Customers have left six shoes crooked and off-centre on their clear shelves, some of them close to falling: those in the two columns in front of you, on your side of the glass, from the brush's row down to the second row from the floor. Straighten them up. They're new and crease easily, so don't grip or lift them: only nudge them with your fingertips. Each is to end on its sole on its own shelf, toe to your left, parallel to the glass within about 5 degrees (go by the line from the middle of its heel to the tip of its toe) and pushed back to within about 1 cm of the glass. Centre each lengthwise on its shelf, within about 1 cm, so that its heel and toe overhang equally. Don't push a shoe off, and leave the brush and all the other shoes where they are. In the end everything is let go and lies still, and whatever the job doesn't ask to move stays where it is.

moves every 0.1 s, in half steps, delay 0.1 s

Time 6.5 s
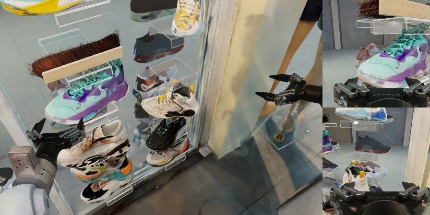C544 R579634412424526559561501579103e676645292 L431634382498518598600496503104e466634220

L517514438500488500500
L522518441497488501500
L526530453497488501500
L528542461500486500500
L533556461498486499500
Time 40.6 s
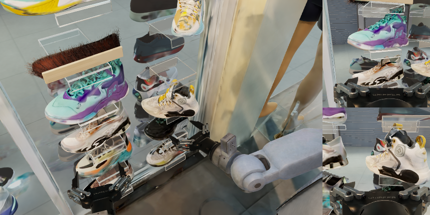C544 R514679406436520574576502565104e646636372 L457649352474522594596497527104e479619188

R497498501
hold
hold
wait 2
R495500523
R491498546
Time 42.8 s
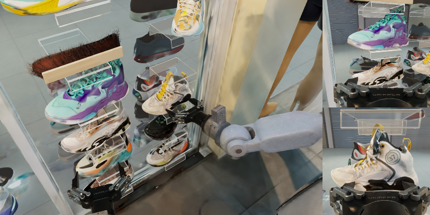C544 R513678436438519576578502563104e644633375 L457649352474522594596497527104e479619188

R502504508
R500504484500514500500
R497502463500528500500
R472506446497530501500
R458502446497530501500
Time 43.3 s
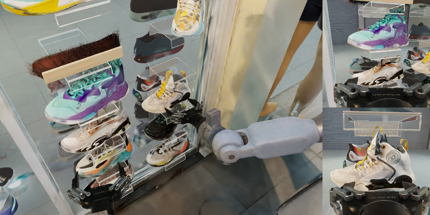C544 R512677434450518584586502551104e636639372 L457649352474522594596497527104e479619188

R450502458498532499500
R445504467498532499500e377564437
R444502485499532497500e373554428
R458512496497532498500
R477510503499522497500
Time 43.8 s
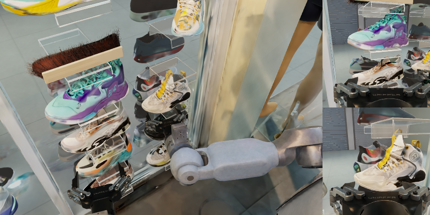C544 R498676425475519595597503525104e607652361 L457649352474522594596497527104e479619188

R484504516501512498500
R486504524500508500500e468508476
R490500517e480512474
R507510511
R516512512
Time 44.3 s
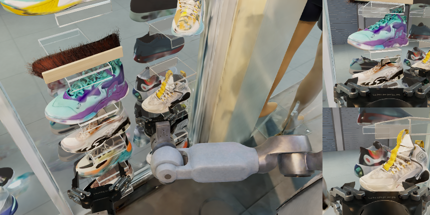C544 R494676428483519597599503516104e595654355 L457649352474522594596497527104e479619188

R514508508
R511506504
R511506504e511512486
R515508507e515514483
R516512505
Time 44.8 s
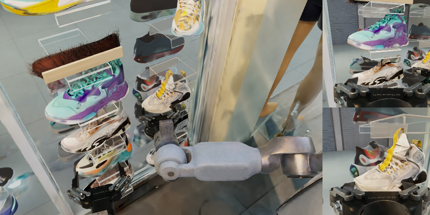C544 R496676431483519597599503516104e597655354 L457649352474522594596497527104e479619188

R514508504
R511508504
R508508502
R506506501
R506506501
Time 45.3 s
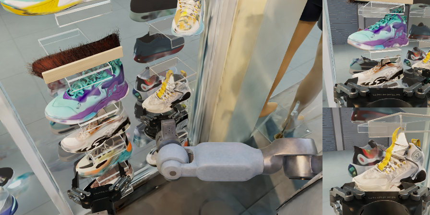C544 R497677431483519597599503516104e599656354 L457649352474522594596497527104e479619188

R506508501
R506506501
R506506501
R504506500
R504504500
R503504502
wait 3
R494502494501498498500
R487500490501496498500
R488500474500492500500
R489498461500492500500
R502482445503486502500e542522476
R513458440507480504500e570524477
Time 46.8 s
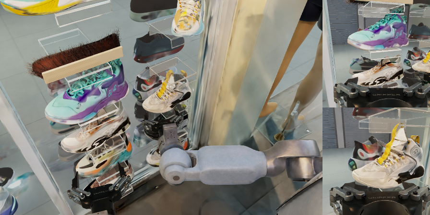C544 R499679427481519596598500520104e603657353 L457649352474522594596497527104e479619188

R519462449504482505500
R525432462505480508500
R536402471509474508500
R545386483509474508500e610490503
R542384488508476507500e602488494
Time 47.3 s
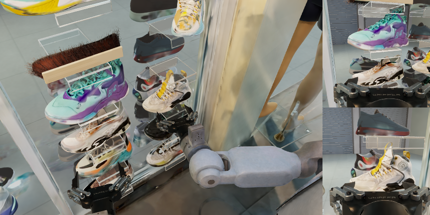C544 R509666420465514592593500536104e624657354 L457649352474522594596497527104e479619188

R546382497507478509500
R546382505508478510500
R543378510508478510500
R541382509508480507500e584448516
R543378514509480508500e583444510
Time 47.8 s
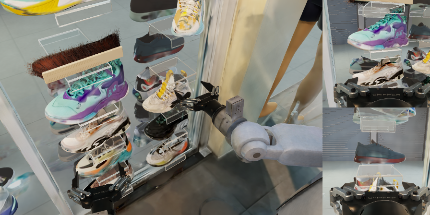C544 R523641423448508585585501552104e650647358 L457649352474522594596497527104e479619188

R541384513507480509500
R542382519509480508500
R541380518509480508500
R540384522509480508500
R539384521509478508500e573404491
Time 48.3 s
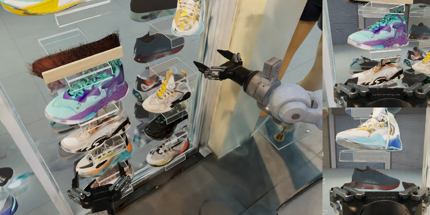C544 R535615429434502575575502566104e672626361 L457649352474522594596497527104e479619188

R535390523509476508500e568400485
R529396525510474511500
R517438518509484505500
R506480506
R495500490
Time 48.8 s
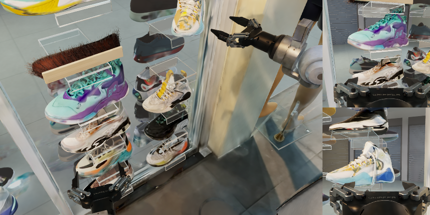C544 R542594436423494563563501577104e686604358 L457649352474522594596497527104e479619188

R493496489
R493494489
R493496491
R496496495
R499498497
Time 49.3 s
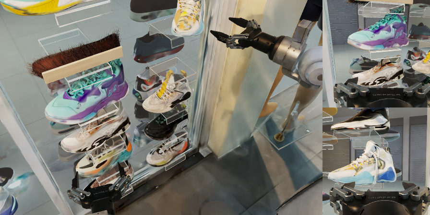C544 R542594435422494562562501578104e686604358 L457649352474522594596497527104e479619188

R499498497
hold
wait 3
R479500511
R460500520
R458498524499502502500
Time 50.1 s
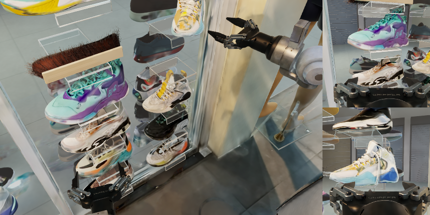C544 R539594435422494562562501579104e683609360 L457649352474522594596497527104e479619188

R464496521
R463496511499506502500
R461498507500510500500
R457500502500510500500
R457502505500510500500
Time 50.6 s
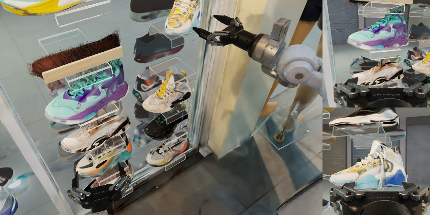C544 R529593438425493566566501575104e668623366 L457649352474522594596497527104e479619188

R459504510500510500500
R458504515500510500500
R462506517498508499500
R468506518498508499500
R478506517
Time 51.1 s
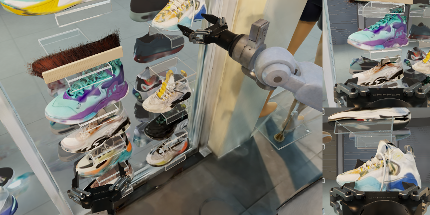C544 R519593441431493572573501569104e653632371 L457649352474522594596497527104e479619188

R483508513
R491508511
R496508507
R519508500498490499500
R540508496498480499500
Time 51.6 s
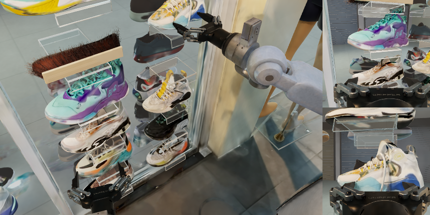C544 R517593442430493571571502570104e653631372 L457649352474522594596497527104e479619188

R562504514501476498500
R565500528500472500500
R550504533501484498500
R533506543501486498500
R520504545498476499500
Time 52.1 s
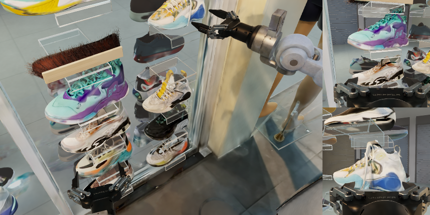C544 R528593445417493555555501583104e670620368 L457649352474522594596497527104e479619188

R526500550500488500500
R510496541
R489500526500496500500
R484502516
R485500505
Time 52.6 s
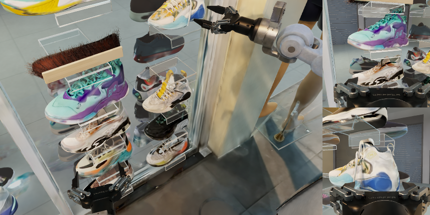C544 R529593453412493547547501588104e670618369 L457649352474522594596497527104e479619188

R480502490
R480502486
R484500488e486516501
R485502486e488516500
R483502485
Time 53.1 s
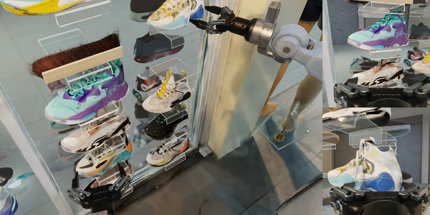C544 R525594452412493548548501588104e666621370 L457649352474522594596497527104e479619188

R485502486
R483502485
R483502485
R488502488
R493502491
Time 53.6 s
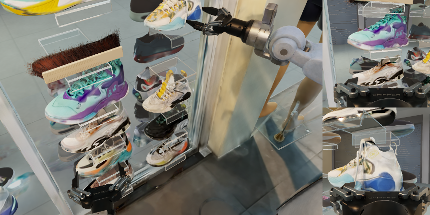C544 R523594450412493548548501588104e665622370 L457649352474522594596497527104e479619188

R495502492
R494502494
R496502495
R498502496
R498502496
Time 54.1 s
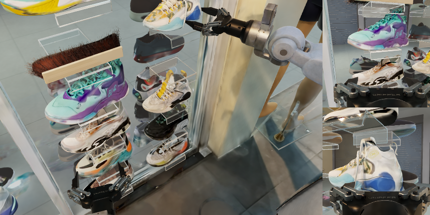C544 R522594450412493547548501588104e664623371 L457649352474522594596497527104e479619188

hold
hold
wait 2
R509500505500504500500
R517500510500506500500
R528500503500506500500
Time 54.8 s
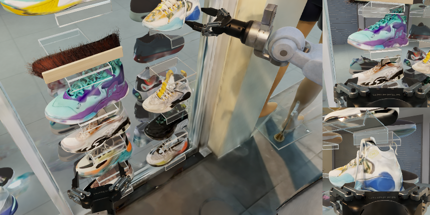C544 R523594449413493548548501588104e665622370 L457649352474522594596497527104e479619188

R539498498500508500500
R550494479
R558494462
R544496470
R540494468e547462468
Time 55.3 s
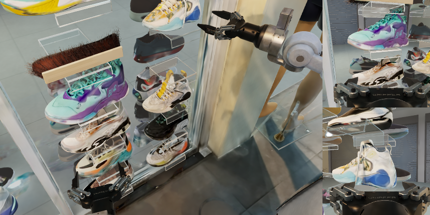C544 R533594444414494551551502586104e676615364 L457649352474522594596497527104e479619188

R550488460e559438461
R548484459503500499500
R540480454
R535474453501498498500
R524476452e522526455
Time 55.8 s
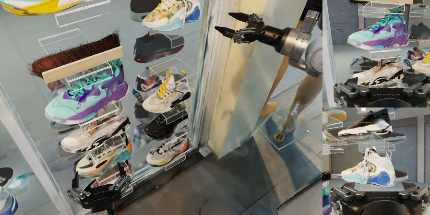C544 R543590433414493550550501586104e689599355 L457649352474522594596497527104e479619188

R520488475
R508454472501498503500
R500424461502496501500
R500440472
R502470492
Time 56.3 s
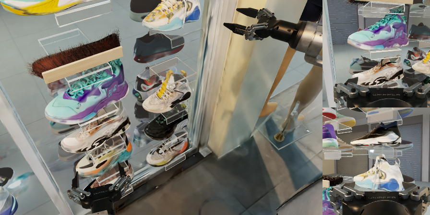C544 R545581423412494547547502588104e692604349 L457649352474522594596497527104e479619188

R503494507
R505494508
R503494507
R503494507
R504494505
R502496504
hold
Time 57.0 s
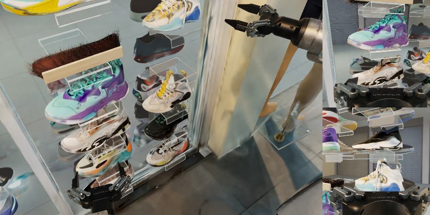C544 R546579423412493547547501588104e691604349 L457649352474522594596497527104e479619188

hold
hold
hold
hold
hold
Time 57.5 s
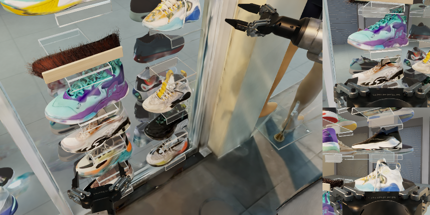C544 R546579423412493548548501588104e691604349 L457649352474522594596497527104e479619188

hold
hold
hold
hold
hold
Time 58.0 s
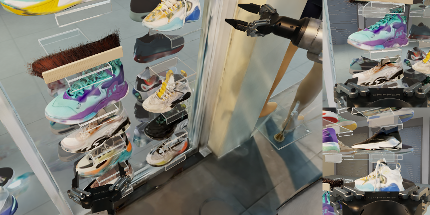C544 R546579423412493548548501588104e691604349 L457649352474522594596497527104e479619188

hold
hold
hold
hold
hold
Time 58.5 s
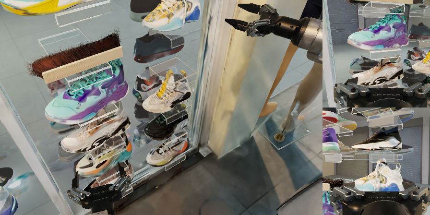C544 R546579423412493548548501588104e691604349 L457649352474522594596497527104e479619188

done
